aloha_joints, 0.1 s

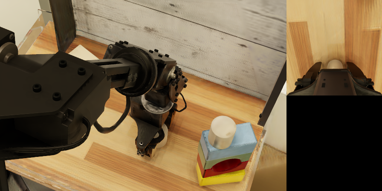R joints -3 17 31 5 41 -94, 284 -30 16, 0 0 -100, 100 -6 0, 43. Camera 7 -129 604, 48 21 -85, 40 -92 0
[-0.053, 0.298, 0.546, 0.080, 0.724, -1.642, 0.83]

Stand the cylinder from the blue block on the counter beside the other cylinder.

[-0.046, 0.299, 0.543, 0.081, 0.728, -1.645, 0.86]
